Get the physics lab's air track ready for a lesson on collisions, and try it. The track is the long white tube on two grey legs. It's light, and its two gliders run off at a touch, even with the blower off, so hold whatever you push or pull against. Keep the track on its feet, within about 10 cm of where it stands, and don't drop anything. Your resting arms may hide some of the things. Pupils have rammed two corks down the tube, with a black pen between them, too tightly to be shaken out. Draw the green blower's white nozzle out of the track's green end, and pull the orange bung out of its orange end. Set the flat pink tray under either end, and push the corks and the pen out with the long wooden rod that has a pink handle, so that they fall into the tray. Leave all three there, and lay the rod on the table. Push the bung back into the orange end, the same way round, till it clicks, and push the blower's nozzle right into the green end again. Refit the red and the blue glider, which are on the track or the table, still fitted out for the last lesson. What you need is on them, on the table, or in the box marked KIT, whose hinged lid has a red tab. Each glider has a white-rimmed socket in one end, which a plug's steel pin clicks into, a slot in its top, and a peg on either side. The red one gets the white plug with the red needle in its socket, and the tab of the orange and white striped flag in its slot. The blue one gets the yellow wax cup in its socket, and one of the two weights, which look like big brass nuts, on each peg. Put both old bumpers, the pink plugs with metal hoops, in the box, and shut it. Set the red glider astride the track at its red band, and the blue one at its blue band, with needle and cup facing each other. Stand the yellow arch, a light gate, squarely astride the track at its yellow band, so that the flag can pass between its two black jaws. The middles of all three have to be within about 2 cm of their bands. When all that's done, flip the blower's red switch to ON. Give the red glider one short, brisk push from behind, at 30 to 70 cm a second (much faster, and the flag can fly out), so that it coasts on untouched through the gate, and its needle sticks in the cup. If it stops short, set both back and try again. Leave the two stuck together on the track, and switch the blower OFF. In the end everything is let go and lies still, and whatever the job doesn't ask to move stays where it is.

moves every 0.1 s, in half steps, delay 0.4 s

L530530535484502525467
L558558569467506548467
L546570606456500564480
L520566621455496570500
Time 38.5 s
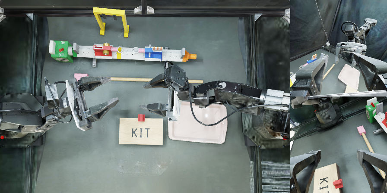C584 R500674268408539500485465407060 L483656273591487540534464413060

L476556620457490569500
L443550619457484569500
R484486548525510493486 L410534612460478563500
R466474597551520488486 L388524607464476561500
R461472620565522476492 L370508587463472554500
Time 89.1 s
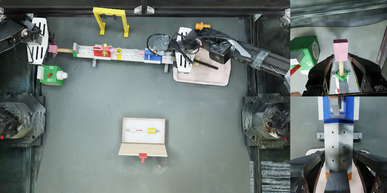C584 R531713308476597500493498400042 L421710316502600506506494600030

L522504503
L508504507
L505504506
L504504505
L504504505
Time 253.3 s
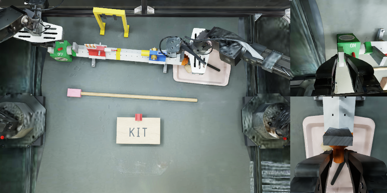C584 R547711307492600499493499400018 L419704317500600500600500496012

L508498501
L507498502
L506498501
L506498501
L506500501
L504498502
L507498502
L504498502
L506498501
L506498501
L506498501
R500500500500500500523 L506498501502500499517
R500500500500500500523 L506498501502500499517
R500500500500500500518 L504498502500500500514
L495498504
L494500502
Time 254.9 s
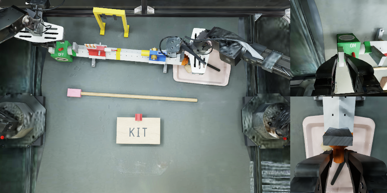C584 R547712307492600499493498400020 L420704317500600500600500495013

L495500504
L494500502
R500458500 L497464502
R500416500 L498430504
R520390493501504502500 L525420519502524499513
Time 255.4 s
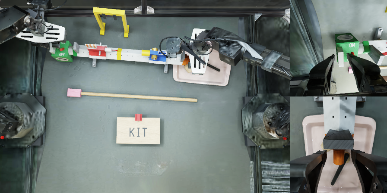C584 R547712307493600499493498400039 L421703316501600500600499495028

R538380484502506503500 L552428538503550498513
R562380472504510505500 L582444551500578500508
R578384460502512503500 L604454559500592500500
R589388452501512502500 L614458559500596500500
R598396447502512499500 L614458556500598500500
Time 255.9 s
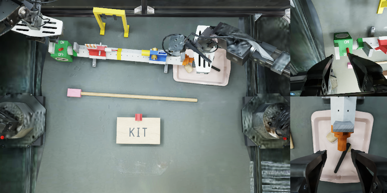C584 R550701305494600497493497400039 L424693319501600500599499487037

R563436464500508500500 L616456552500598500500
R528474484 L614458546500598500500
R506498495 L613454539502598499500
L612454535502598499500
L588476523502578499500
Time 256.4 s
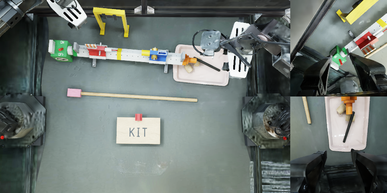C584 R567676296491600500485499401039 L446684332500600499566499425041

L568496513502560499500
L535500506502532499500
L514494502502514499500
L503486500
L499488498
